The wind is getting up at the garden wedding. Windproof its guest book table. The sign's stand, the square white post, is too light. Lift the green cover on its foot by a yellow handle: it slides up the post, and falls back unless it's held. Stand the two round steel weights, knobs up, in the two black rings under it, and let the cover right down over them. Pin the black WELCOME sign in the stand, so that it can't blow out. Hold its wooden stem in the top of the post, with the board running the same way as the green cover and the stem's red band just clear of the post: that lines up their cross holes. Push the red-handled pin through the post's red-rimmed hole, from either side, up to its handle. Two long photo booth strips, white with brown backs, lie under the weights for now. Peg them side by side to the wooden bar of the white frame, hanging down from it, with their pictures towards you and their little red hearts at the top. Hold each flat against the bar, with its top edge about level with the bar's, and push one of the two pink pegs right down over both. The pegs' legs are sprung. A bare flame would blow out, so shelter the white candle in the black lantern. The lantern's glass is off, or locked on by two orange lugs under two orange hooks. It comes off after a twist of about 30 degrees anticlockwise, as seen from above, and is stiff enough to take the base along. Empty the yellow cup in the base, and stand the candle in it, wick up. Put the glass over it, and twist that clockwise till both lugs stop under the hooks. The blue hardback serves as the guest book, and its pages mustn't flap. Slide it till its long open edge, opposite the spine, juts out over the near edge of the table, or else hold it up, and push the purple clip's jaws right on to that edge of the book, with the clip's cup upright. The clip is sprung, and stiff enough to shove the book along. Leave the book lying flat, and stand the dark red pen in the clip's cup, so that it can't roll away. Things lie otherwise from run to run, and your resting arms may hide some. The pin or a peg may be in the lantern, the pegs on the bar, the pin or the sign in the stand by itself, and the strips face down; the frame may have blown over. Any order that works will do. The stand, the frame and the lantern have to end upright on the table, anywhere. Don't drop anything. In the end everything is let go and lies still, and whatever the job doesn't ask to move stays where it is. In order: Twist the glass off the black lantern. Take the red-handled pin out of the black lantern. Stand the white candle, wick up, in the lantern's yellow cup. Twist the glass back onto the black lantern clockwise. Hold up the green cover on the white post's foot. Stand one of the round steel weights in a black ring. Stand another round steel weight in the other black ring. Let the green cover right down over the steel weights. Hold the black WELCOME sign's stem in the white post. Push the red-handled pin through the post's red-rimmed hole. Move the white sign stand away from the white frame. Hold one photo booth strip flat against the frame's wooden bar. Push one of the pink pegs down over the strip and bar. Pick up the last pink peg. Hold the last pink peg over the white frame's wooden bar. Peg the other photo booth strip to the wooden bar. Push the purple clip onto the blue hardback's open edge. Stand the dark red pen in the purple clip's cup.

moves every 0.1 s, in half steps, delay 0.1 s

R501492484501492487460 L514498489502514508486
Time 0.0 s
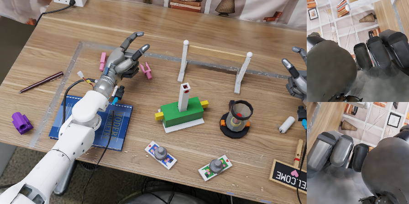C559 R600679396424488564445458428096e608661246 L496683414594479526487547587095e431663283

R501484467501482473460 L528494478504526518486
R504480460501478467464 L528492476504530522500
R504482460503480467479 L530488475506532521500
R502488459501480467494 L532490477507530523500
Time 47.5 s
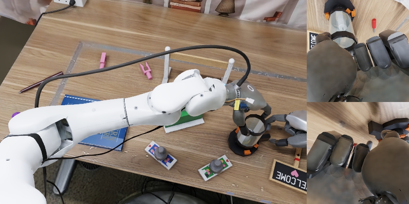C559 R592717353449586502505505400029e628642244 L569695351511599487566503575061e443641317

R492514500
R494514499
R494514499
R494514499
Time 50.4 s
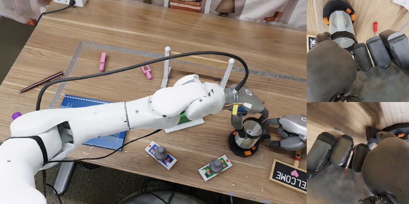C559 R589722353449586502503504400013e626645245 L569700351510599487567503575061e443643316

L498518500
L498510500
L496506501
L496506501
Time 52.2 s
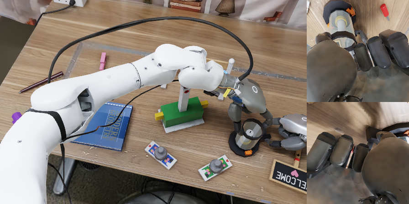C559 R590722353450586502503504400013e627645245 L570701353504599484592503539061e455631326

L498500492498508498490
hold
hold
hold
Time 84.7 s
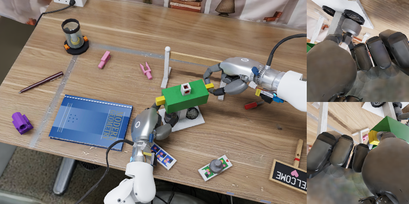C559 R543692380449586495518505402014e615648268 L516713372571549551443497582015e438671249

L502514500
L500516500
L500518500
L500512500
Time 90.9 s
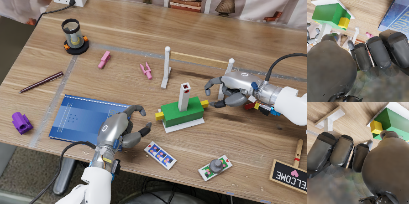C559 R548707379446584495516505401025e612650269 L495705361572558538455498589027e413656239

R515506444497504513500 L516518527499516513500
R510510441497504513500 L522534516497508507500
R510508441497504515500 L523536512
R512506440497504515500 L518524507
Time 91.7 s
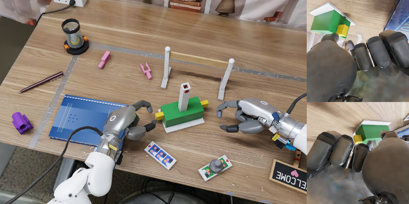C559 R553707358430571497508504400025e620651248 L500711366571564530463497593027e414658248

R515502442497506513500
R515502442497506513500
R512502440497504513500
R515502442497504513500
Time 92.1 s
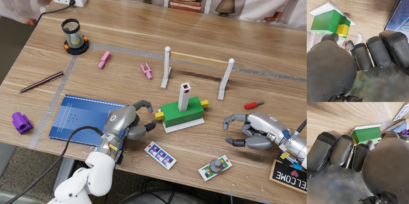C559 R556707347423564499504504400025e623650238 L500711366571564530463497593027e414658248

R515500442497504513500
R516500441497504513500
R515500444497504513500
R511500465496504509500
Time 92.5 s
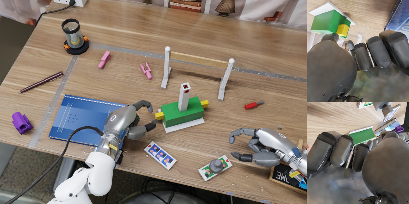C559 R559706336417556500501502400025e625648230 L500711366571564530463497593027e414658248

R502510471496504509500
R498512472498504509500
R497514474498502509500
R491516486
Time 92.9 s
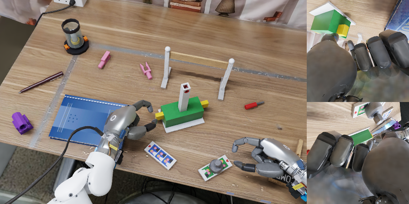C559 R560707330414551501499500400025e625648227 L500711366571564530463497593027e414658248

R489516496
R487514499
R490510502
R490512500
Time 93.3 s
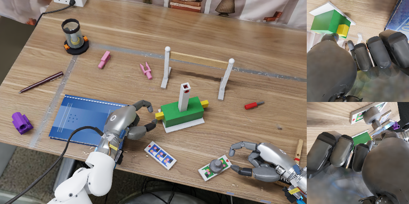C559 R558710329413550501498500400025e623650227 L500711366571564530463497593027e414658248

R490512500
R490510500
R494504501
hold
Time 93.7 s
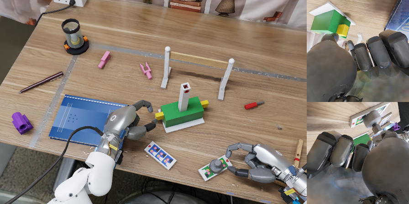C559 R556712329413550501498500400025e621651227 L500711366571564530463497593027e414658248

hold
hold
R500500500500500500509
R500500500500500500509
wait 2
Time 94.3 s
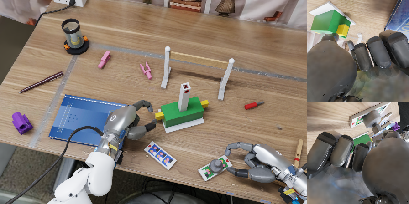C559 R556712329413550501498500400033e621652227 L500711366571564530463497593027e414658248

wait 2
R494504499 L504504501
R490506500 L509508504
R486508501 L509508506
R488508500 L509508506
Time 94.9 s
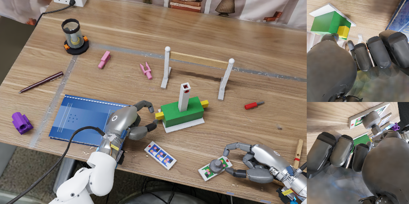C559 R555713329413550501499500400033e621652227 L501712367571564530463497593028e415659249

R488508500 L511508506
R488508500 L511508506500502500500
R488508500 L511508506
R486508501 L511508506
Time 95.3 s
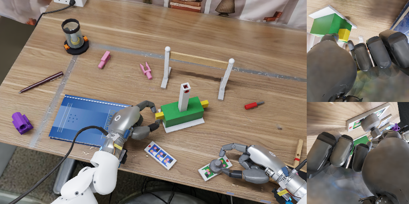C559 R552715329413550501499500400033e620654228 L503714368571564530464497593028e416660250

R486508503 L513508503
R488508502 L511506506
R488508500 L511506506
R490508500 L509504504
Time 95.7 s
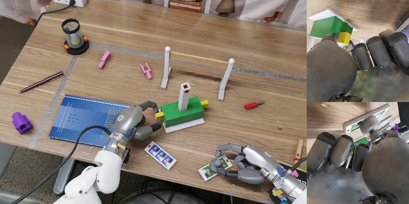C559 R549716329413550501499500400033e618655228 L505716369571564529464497593028e418662252

R496504499 L507502503
hold
hold
hold
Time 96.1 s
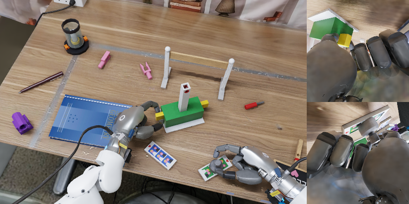C559 R548717329413550501499500400033e618655228 L505717369571564529464497593028e419662252

hold
R500500502500502500465 L500498500500502500471
R500500502500502500465 L500498500500500500471
R500502498500500500485 L498500500500500500490
R500500498500500500485 L498500500500500500490
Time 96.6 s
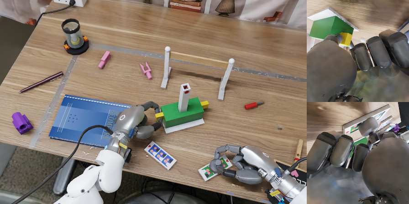C559 R549717330413549502498500400018e618655228 L506716369571564529464497593014e419662252

R500500500500500500485 L500500500500500500490
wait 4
R500472500 L500480500
R500442500 L500460500
R497446517 L500438500
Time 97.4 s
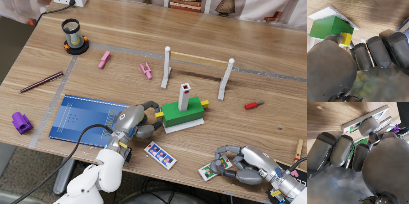C559 R549715329414550501498499400018e619654227 L506714369571564529464497593014e418662252

R495470534 L500426500
R495488536 L500430500
R495492546 L500430500
R493500555502502502490 L500426500
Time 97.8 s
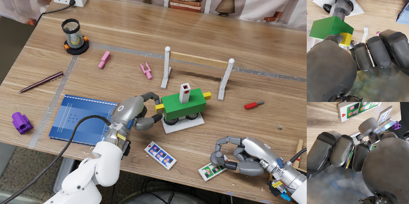C559 R548710334414550501498499400018e620653228 L506701369571564529464497593014e415659251

R496496540 L500452500
R496494540 L500472500
R494500548500502502490 L498478498
R492496559 L498482500
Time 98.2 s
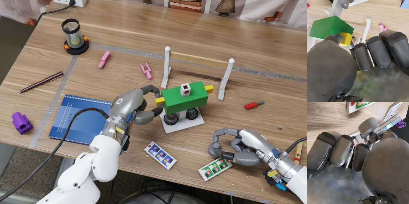C559 R547712342413550502497499400018e617656234 L506693369571564529464497593014e413658251

R494496560 L500494500
R495494562502502502490
R495492562
R496494562
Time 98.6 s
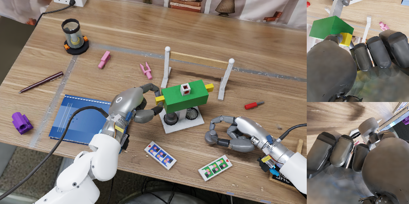C559 R546713353413550503496499400018e612659243 L506691369571564529464497593014e413658251

R498494562502502500490
R500494561
R502494561502502502490
R489494557
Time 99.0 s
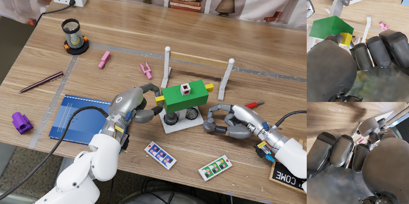C559 R546714364413550504495499400018e607660254 L506691369571564529464497593014e413658251

R476494552
R463492538
R465492528
R470492523
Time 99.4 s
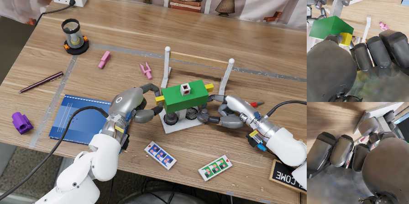C559 R541715372413550504495499400018e602660262 L506691369571564529464497593014e413658251

R483492516
R484490513
R484492513
R482492512
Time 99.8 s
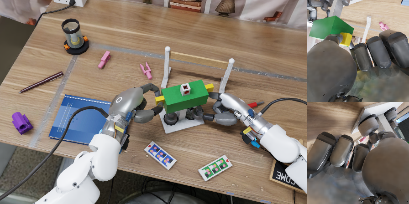C559 R538715375414550504494499400018e600660265 L506691369571564529464497593014e413658251

R484492511
R486492513
R484492513
R486492511
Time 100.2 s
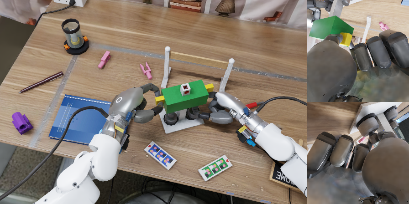C559 R535715376413550504495499400018e598660266 L506691369571564529464497593014e413658251

R491490508
R495490507
R497490507
R497490505
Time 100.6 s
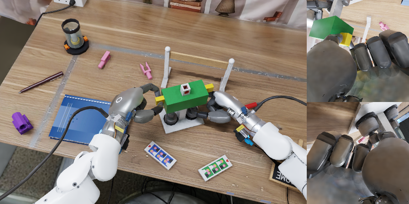C559 R534715377413550504494499400018e597660267 L506691369571564529464497593014e413658251

R497490505
R497490505
R498492502
R498494502
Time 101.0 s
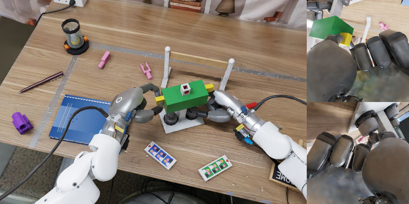C559 R533715377413550505494500400018e597660267 L506691369571564529464497593014e413658251

hold
hold
hold
R500504498499502496490
R499506496498500490490
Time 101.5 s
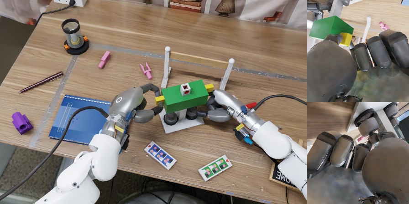C559 R533714377413550505494500400018e597660267 L506691369571564529464497593014e413658251

R498512492499498494490
R499514496
R500518498
R500516500
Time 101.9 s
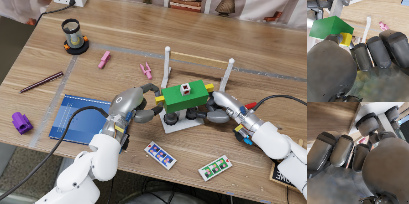C559 R533716377415552504494499400018e598660266 L506691369571564529464497593014e413658251

R500510500
R500506500
R500500500
hold
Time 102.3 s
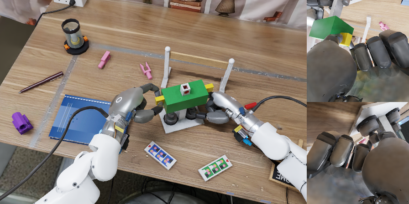C559 R533717377415552504495500400018e596660268 L506691369571564529464497593014e413658251

hold
hold
hold
R502502500500500500518
R502502500500500500518
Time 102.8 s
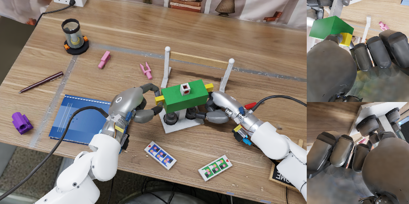C559 R533717377415552504495499400018e597660267 L506691369571564529464497593014e413658251

R500500500500500500513
hold
hold
R502504498
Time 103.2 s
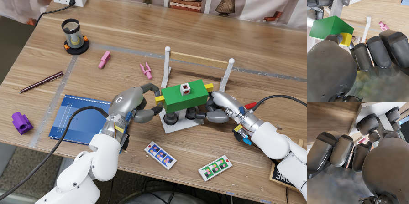C559 R533717377415552504495500400030e597660267 L506691369571564529464497593014e413658251

R500504498
R519498492
R538492484
R551490481
R547488480
R545486480
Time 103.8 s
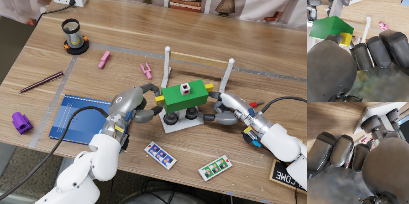C559 R540715374415552504494499400030e601660264 L506691369571564529464497593014e413658251

R545486482
R546478486
R543470491
R543468493 L500528500
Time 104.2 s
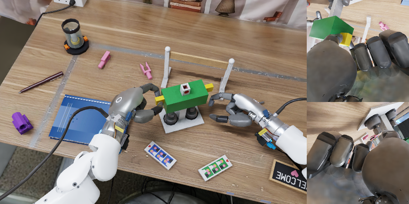C559 R549711371415552504495499400030e607658260 L506691369571564529464497593014e413658251

R543470491 L500558500
R543474489 L498574500
R537476490 L498570500
R525484493 L498548500
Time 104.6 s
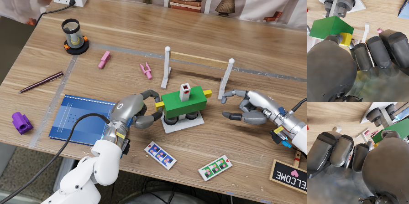C559 R558705370415552504494499400030e612656257 L506701369571564529464497593014e415659251

R509492496 L500540500
L500538500
L500534500
L498528500
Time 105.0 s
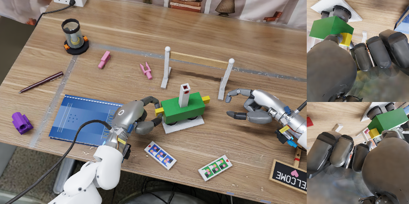C559 R560704370415552504495500400030e614655256 L506709369571564529464497593014e417661251

L498522500
L500516502
L500516502
L500516500
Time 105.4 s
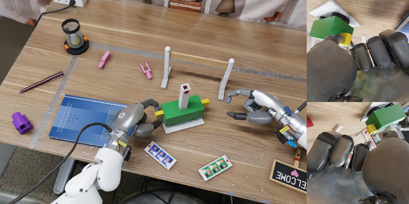C559 R560704369415552504495500400030e614655256 L506713369571564529464497593014e418661252

L498516500
L498516502
L500512502
L500504502
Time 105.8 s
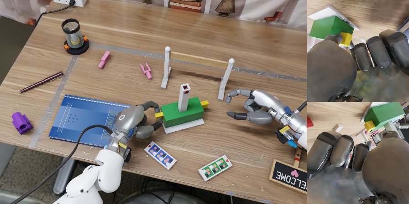C559 R560704369415552504495500400030e614655256 L506716369571564529464497593014e419662252

L498500500
L498500500
hold
L500500502500500502518
L500500502500500502518
L500500500500500500511
